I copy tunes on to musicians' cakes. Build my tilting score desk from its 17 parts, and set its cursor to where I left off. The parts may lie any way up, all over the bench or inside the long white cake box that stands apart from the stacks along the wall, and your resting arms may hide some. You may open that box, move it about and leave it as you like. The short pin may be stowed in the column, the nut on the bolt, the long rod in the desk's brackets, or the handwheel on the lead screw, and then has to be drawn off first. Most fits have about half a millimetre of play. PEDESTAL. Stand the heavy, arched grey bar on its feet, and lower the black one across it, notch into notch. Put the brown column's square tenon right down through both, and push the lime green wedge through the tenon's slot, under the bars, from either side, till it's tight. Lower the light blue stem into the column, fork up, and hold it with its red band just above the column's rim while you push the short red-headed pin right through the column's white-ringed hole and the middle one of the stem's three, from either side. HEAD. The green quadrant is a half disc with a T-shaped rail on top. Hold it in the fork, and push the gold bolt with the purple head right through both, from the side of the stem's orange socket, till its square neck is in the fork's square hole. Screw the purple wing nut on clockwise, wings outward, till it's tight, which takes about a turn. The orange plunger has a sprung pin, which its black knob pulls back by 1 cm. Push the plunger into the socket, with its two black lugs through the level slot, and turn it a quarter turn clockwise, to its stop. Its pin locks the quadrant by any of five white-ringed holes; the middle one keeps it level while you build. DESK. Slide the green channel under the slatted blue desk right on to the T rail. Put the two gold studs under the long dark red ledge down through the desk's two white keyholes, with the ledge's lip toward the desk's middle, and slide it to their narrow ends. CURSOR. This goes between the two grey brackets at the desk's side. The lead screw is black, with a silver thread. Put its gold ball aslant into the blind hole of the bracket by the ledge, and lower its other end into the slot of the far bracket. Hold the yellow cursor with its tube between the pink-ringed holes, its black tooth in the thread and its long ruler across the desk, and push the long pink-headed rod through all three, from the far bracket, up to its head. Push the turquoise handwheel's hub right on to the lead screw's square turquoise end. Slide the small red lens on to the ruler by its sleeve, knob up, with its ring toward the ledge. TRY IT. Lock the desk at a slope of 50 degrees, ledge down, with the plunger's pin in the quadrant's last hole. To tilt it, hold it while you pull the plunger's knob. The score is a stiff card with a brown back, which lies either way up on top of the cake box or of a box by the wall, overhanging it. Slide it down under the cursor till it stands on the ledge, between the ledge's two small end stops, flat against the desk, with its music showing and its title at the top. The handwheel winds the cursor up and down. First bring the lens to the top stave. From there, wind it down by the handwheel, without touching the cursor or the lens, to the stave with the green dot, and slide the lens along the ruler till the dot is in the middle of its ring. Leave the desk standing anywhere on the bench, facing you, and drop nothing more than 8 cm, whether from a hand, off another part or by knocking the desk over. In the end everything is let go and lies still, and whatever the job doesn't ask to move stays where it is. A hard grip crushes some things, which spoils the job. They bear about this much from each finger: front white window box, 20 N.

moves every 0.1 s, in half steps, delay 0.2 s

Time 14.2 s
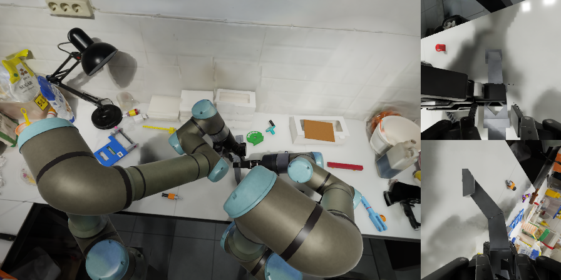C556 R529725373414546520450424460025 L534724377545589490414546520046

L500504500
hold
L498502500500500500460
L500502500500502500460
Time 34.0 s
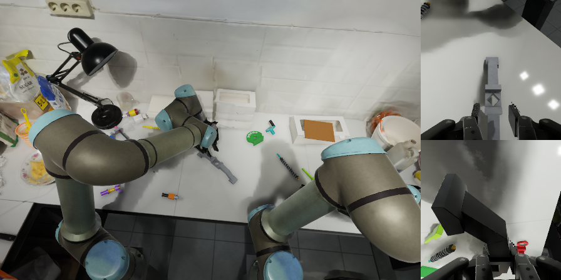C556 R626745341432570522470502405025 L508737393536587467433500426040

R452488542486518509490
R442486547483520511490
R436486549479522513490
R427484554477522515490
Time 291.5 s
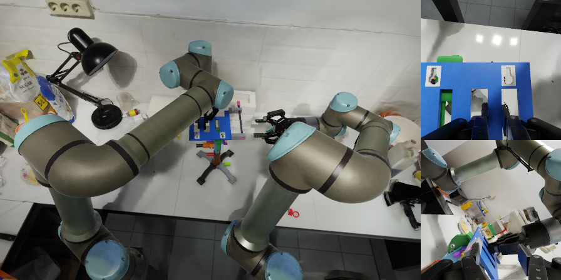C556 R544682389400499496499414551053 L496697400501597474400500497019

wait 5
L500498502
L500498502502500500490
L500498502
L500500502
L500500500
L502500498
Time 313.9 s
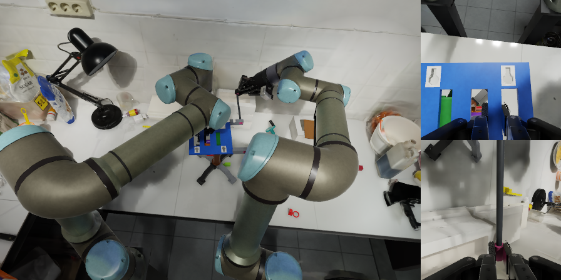C556 R532693445434572523426433497013 L496697384501597475400500497019

R500500506
R498500506
R498500506
R498500506
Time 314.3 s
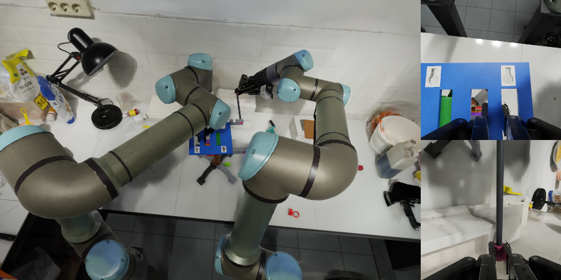C556 R532693446434572523426433497013 L496697384501597475400500497019

R500500506
R500500506
R500500506
R500500506
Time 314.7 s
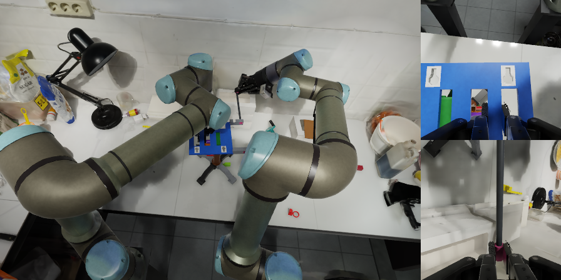C556 R532693448434572523426433497013 L496697384501597475400500497019

R500500504
hold
hold
hold
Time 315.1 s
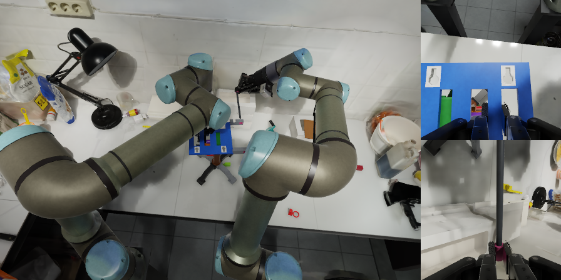C556 R532693448434572523426433497013 L496697384501597475400500497019

hold
L500500500502500500514
L500498500502500500509
L500498500500500500509
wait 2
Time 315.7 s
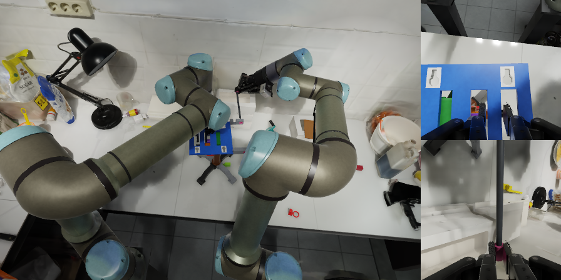C556 R532693448434572523426433497013 L496697384501597476400500497029

hold
L500494502
L500486504
L500472508
L498464510
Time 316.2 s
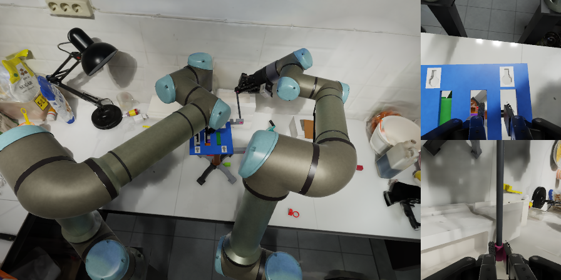C556 R532693448434572523426433497013 L496696384501597475400500497027

L498450510
L498444508
L500438508
L500440508
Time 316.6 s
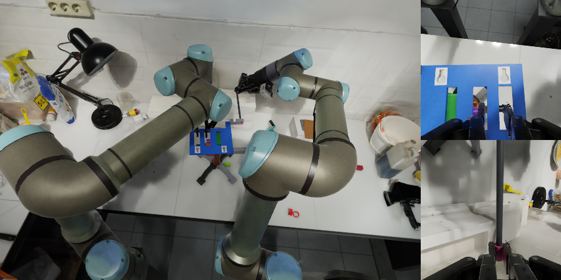C556 R532693448434572523426433497013 L496688386501597475400500497027

L500462506
L498484502
hold
hold
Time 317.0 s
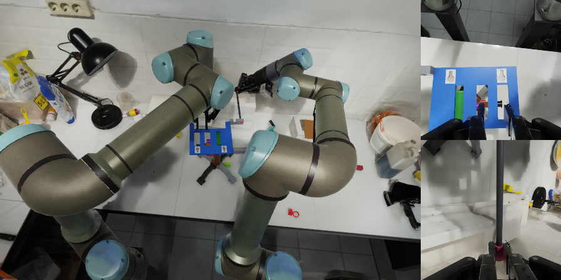C556 R532693448434572523426433497013 L496680387501597475400500497027

R500476500
R500450500
R500430500
R500428500
R500454500
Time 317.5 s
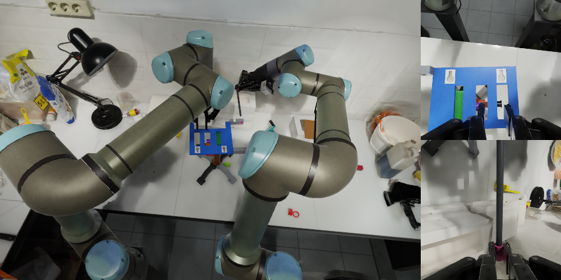C556 R532686448434572523426433497013 L496680387501597475400500497027

R500478500
hold
hold
R516508497
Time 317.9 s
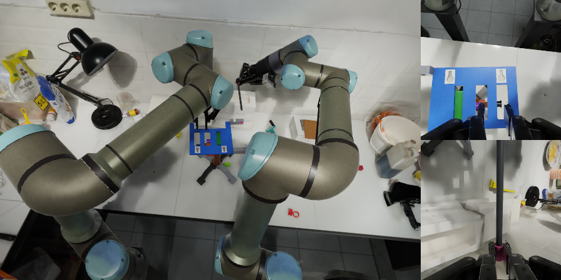C556 R532681449434572523426433497013 L496680387501597475400500497027

R558534495504502492490
R620572488509506484490
R681608473513508473490
R726634449514510467490
R752652417512510459490
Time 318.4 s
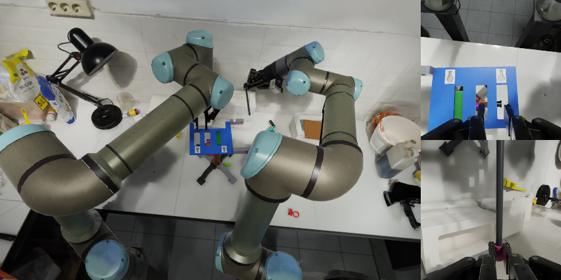C556 R550692447441576528420440496013 L496680387501597475400500497027

R761662383510510455490
R666604416505506472490
R657602394501506472490
R665610362498508466490
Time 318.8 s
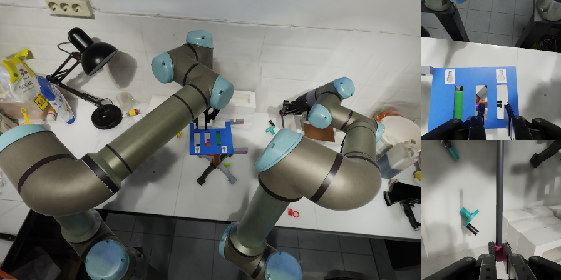C556 R594720429463586536408461498013 L496680387501597475400500497027

R644598375499508470490
R618584372497506472490
R611586352493504472490
R628606303486506467490
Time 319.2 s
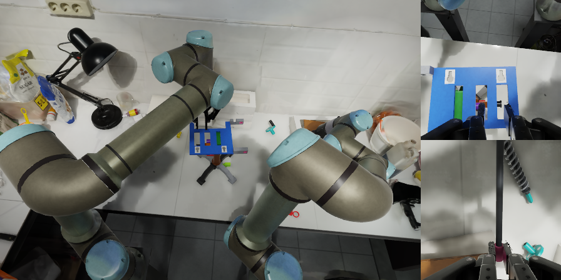C556 R616735410479591537403477502013 L496680387501597475400500497027

R590580331487506473490
R559558367489506479490
R534534416493504486490
R514514463498500494490
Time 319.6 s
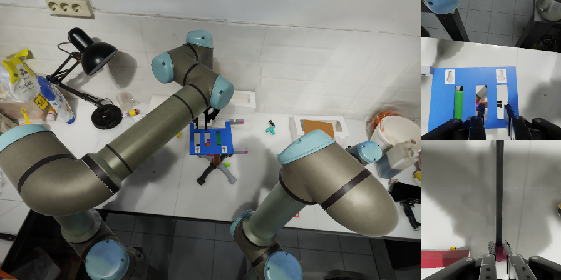C556 R635752378498596529400496507013 L496680387501597475400500497027

R503502490
hold
hold
hold
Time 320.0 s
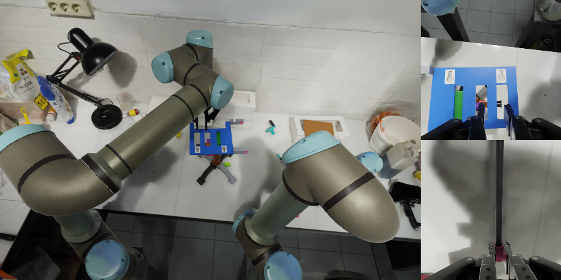C556 R637754373500596528400499507013 L496680387501597475400500497027

hold
R500502500
R500504500
R500506500
R500508500
R500508500
R500508500498500500490
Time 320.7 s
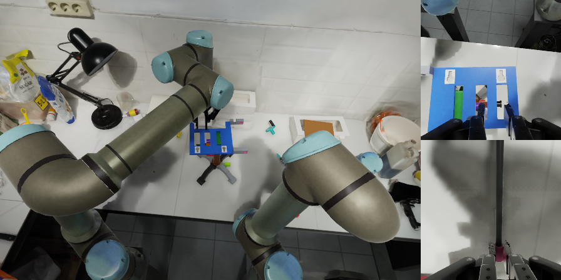C556 R637754373501596529400499507013 L496680387501597475400500497027

R498506500
R500504500
R500504500
R500506500
